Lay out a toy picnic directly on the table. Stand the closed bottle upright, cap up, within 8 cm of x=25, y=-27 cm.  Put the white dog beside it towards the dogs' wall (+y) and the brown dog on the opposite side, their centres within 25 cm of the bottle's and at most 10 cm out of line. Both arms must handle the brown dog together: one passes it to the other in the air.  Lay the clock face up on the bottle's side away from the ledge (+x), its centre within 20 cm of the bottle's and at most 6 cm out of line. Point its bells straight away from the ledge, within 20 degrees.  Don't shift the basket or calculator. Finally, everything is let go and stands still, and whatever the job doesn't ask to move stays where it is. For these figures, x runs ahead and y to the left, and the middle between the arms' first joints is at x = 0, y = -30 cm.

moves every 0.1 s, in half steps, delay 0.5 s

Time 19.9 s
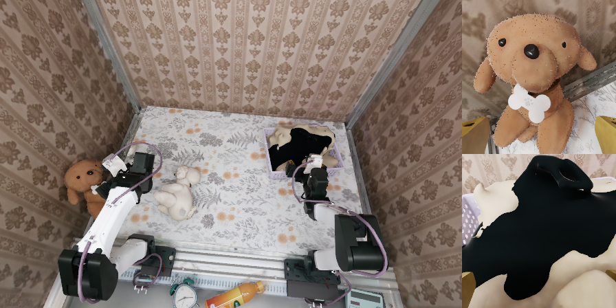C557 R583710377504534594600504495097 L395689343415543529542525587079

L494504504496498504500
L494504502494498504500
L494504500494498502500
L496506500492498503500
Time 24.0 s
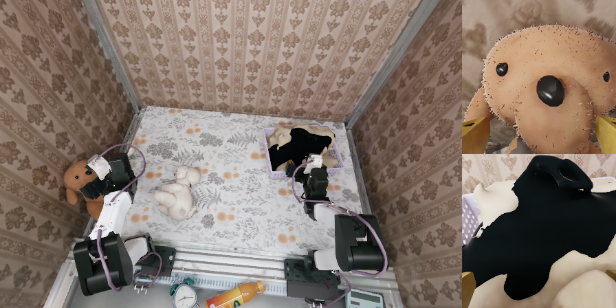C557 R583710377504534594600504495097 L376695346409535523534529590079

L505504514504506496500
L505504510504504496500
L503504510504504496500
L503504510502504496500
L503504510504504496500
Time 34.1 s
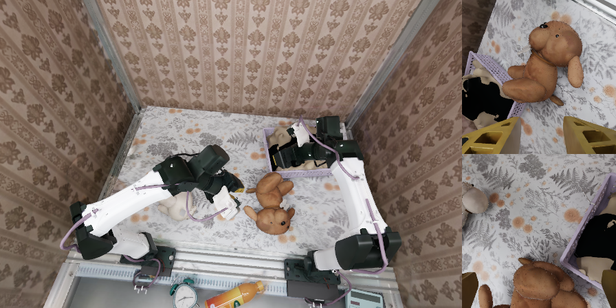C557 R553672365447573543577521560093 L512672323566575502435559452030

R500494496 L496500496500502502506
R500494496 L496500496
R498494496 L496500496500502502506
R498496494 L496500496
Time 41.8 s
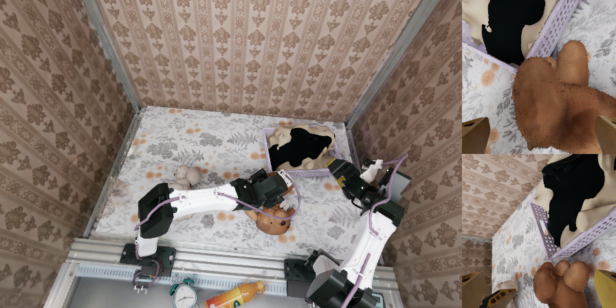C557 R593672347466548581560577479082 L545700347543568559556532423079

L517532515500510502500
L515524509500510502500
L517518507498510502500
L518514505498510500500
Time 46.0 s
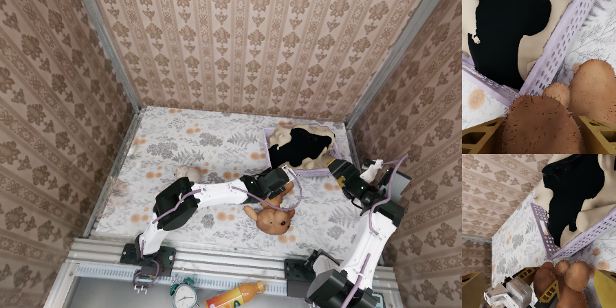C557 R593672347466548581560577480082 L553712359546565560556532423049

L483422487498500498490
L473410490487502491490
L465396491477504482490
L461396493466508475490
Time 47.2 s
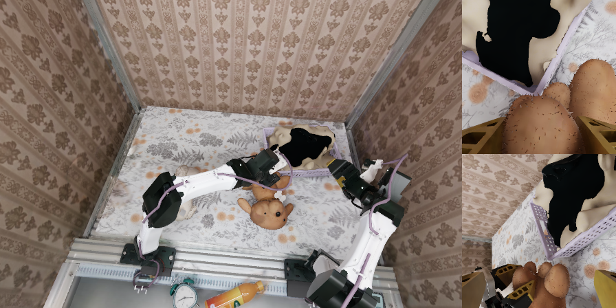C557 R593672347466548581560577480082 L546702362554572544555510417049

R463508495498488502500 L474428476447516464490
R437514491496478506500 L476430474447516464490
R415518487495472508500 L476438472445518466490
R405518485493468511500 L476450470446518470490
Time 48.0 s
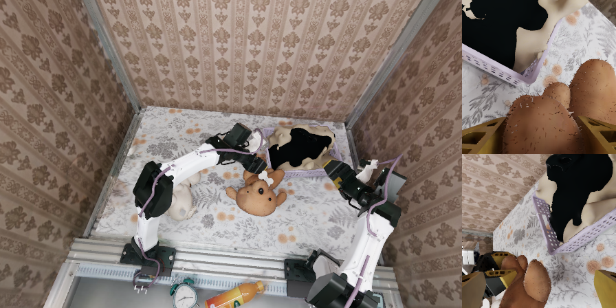C557 R588674346461548579561577483082 L537698367574567506543460419049

R441512489493484509500 L492490469469508492490
R460508495494490506500 L492488475473506494490
R470504498496492504500 L492488477478504496490
R474502502498494504500 L494492476480504498490
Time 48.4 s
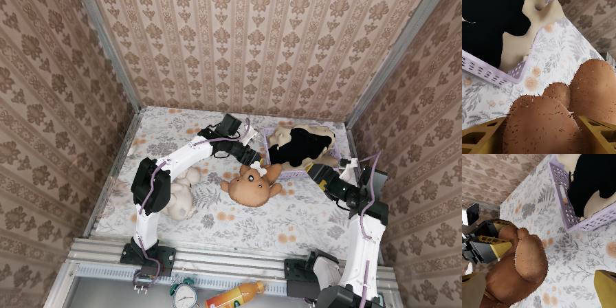C557 R575676345448549570561579491082 L533693368582557493533443425049

R472504500496492504500 L494492476480504500490
R476504500496494504500 L494492476482504499490
R478502502 L494492478482504499490
R478504502498496502500 L494492478482504499490
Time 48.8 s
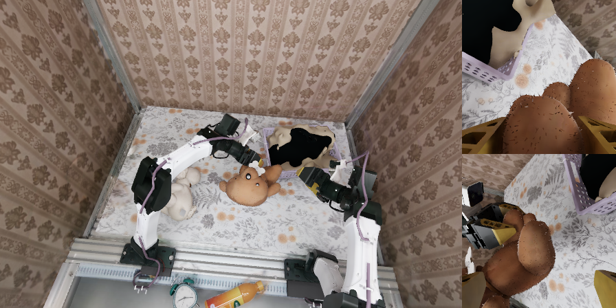C557 R567678342440549564559581494082 L533693367583554487529438427049

R478504502498496502500 L494492478482502499490
R482502503498496502500 L494492478484502499490
R488502505 L494494478484502499490
R494502504 L494494478484502499490
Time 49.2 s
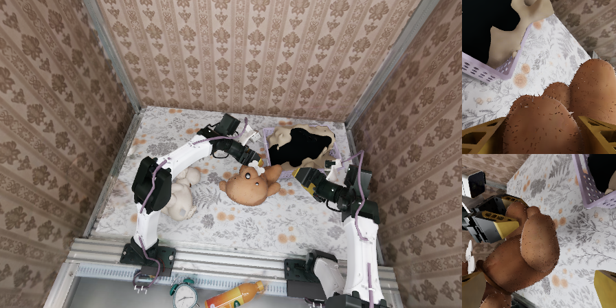C557 R564679342437548561558581495082 L533693367583554486529437428049

R496502504 L494494478484502499490
R496502504 L494494478484502499490
R496502504 L494494478484502499490
R496502504 L494494478484502499490
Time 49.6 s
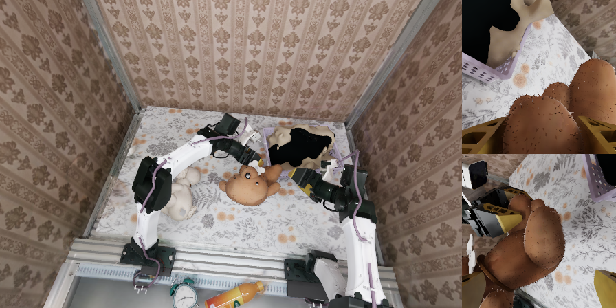C557 R561679341434548558557582497082 L533693367583554486529437428049

R496502504 L495496482488502501490
R496502504 L493496488492502501490
R500504504 L495496490
R502504504 L495496492
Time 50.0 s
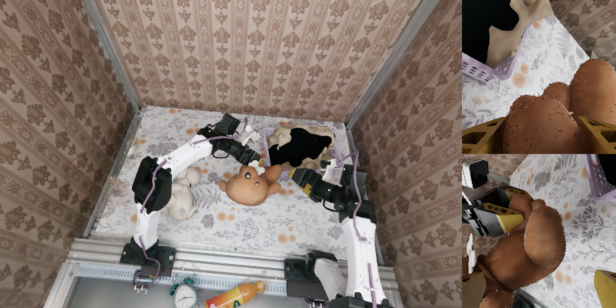C557 R560679341434548558557582497082 L533693366583553485528436429049

R502506504 L496496494
R502504504 L496496494
R502504504 L496496496
R502504504 L496496496
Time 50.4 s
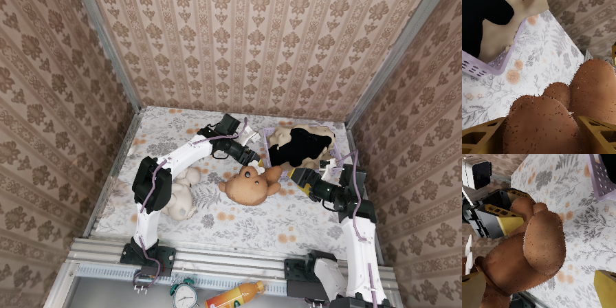C557 R560679341433547558556583498082 L533692365583552482528432432049

R502504504 L496496496
R502504504 L496496496
R502504504 L496496496
R502504502 L498496496
R502504502 L498496496
L500496498
L500494498
L500494498
L500494498
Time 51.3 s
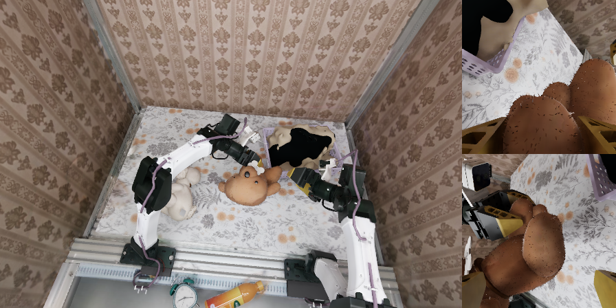C557 R560679342434547558556583497082 L533692364583552481528432433049

L500494498
L500494498
L500494498
L500494498
L500494498
R487508509 L500494498
R471518520498502500500 L500494500
R462524527 L500496498
R465522535500506500500 L500494498
R477514538502510500500 L500494500
R483508537504510500500 L500496500
R487504537506508500500 L500496500
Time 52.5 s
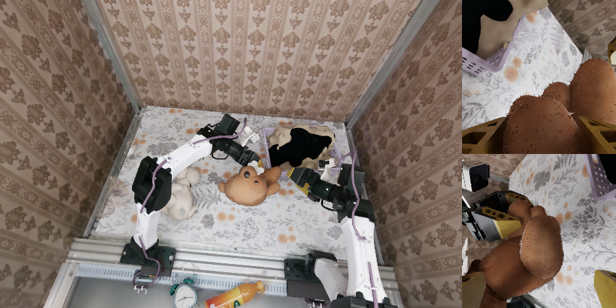C557 R558680342434548557557582497082 L533693364583552481528431433049

R485504533506506500500 L500496500
R490502525504506500500 L500494500
R490500523504506502500 L500494500
R492500521504506502500 L500496500
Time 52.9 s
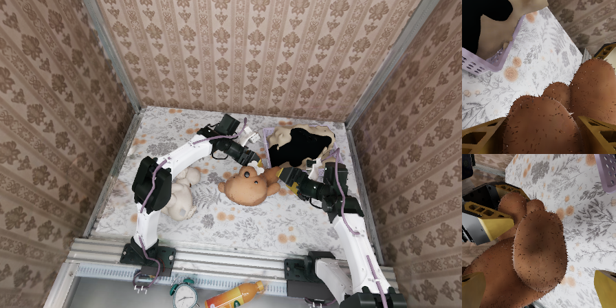C557 R552686345433550555557582495082 L533693364583552481528431433049

R490502521 L500494500
R493500517 L500494500
R493498517 L500496500
R493500517 L500496500
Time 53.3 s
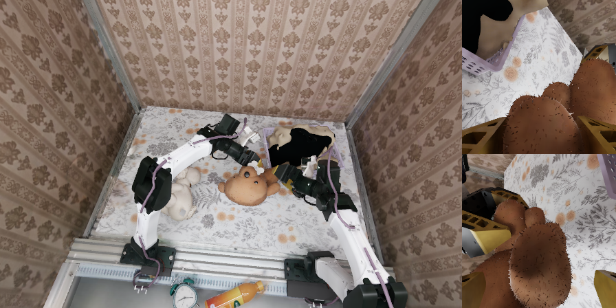C557 R549688349434550556557582494082 L533693364583552481528431433049

R491504517 L500494500
R493502515 L500496500
R497498510 L500494500
R501494508 L500496500
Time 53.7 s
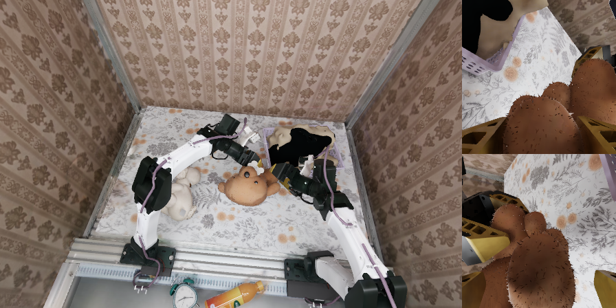C557 R547689351434550557556582493082 L533693364583552481528431433049

R500494506 L500496500
R500494506 L500496500
R500494506 L500494500
R500494506 L500494500
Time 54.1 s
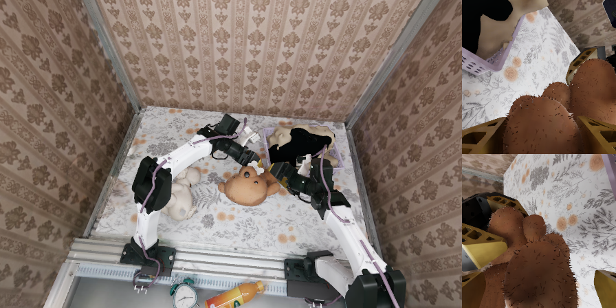C557 R546690352434550557556582493082 L533693364583552481528431433049

R500494506 L500496500
R500494504 L500496500
R500494504 L500496500
R500496504 L500496500
R500496502 L500496500
R500496502 L500494500
R500496502 L500496500
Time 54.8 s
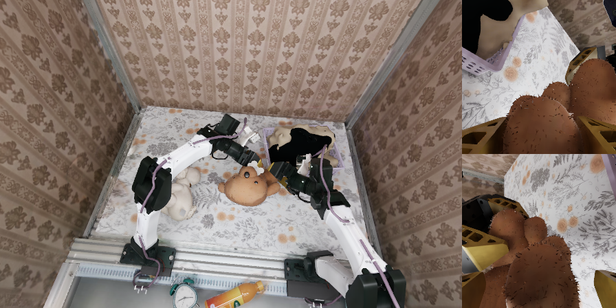C557 R546690352435549557556582493082 L533693364583552481528431433049

L500496500
L500496500
R500496502 L500496500
L500496500
L500496500
L500496500
L500496500
L500496500
L500496500
L500496500
hold
L500496500
R500498500502500500460
R500498500502500500460 L500496500
R500498500502500500460 L500496500
R498498500502498500460
R498496500502498500460
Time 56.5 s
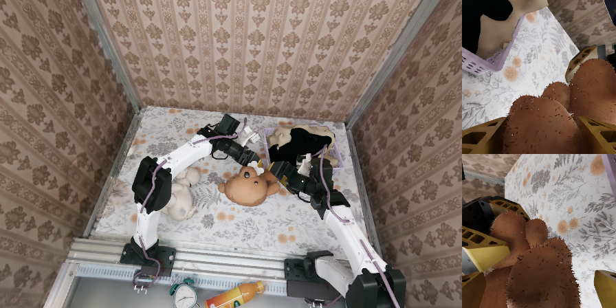C557 R546690353435549558556582494082 L533693364583552481528431433049

R500498500502498500460
R500498500502498500460
hold
hold
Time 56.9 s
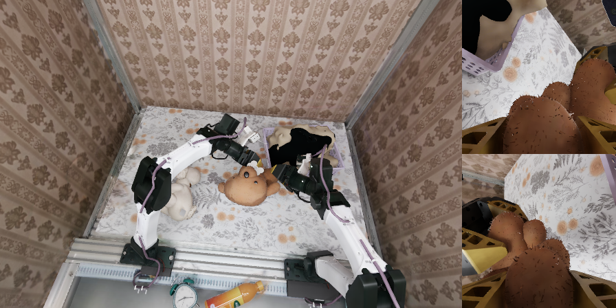C557 R546690353435549558557582494040 L532692364583552481528431433048

hold
hold
L500500500500500500528
L500500502500500500528
L500500502500500500518
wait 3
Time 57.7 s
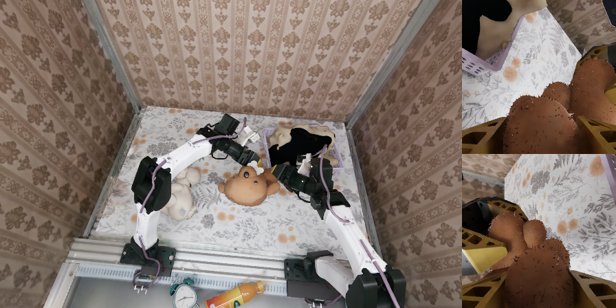C557 R546690353435549558557582494040 L532692364583552481528431433053

R498498498 L486494503
R498498498 L472488506
R498498498 L457480509
R498498498 L447472512
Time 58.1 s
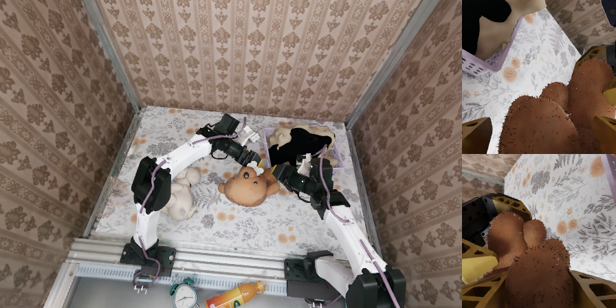C557 R546690353435549558557582495040 L532692364583552481527431433075

R498498498 L435462511
L428458508
L440470501
R509506491494502502490 L433480487503502510500
R519516483488506505490 L424488476501500518500
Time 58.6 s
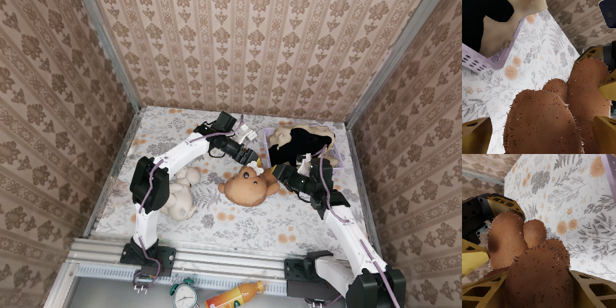C557 R546690353435549558557582495040 L529689366584552481529430434075

R526522478484508505490 L422492474502498520500
R541538463475514508490 L415508466506490530500
R552548450467516511490 L415526458507486540500
R546546450467514511490 L429542457505488540500
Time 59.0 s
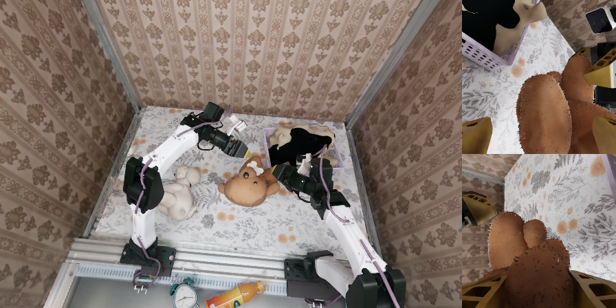C557 R546690353435549558557582495040 L519682369584551484529431433075

R544548446465514511490 L430554455503488544500
R540550441463512513490 L430568451504488548500
R540550441465512513490 L432572451502490548500
R537550439465510513490 L447568438504496546500
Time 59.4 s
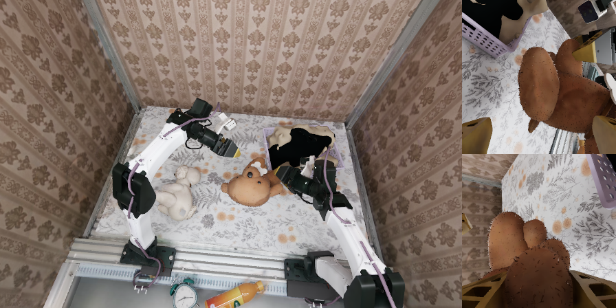C557 R550692351437550559555583489040 L509676365582556488535435433075

R533550439465508513490 L464566427505504544500
R533550437465508513490 L471572416503510544500
R518540444471504510490 L475562442501506538500
R510546447473502512490 L484558445501508534500
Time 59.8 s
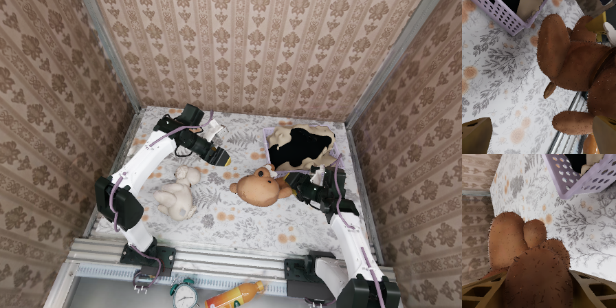C557 R559698347440555558549583473040 L499678358573568496549444433075

R508550449473502512490 L493558440500514532500
R516558449471504514490 L502562422498520532500
R509546455475502512490 L497554440498514528500
R495542462481498512490 L496552442500514526505
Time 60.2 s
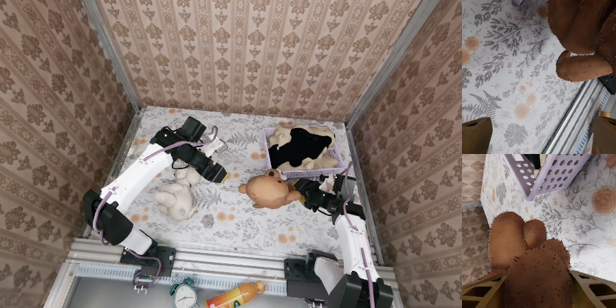C557 R567703342443560556543580459040 L496682345562578496553455428075

R485542467485496511490 L497552438500518526505
R484548471487498511490 L502554422500524528500
R488536479489498509490 L496546444500516524500
R491526485492498507490 L490548445502516526500
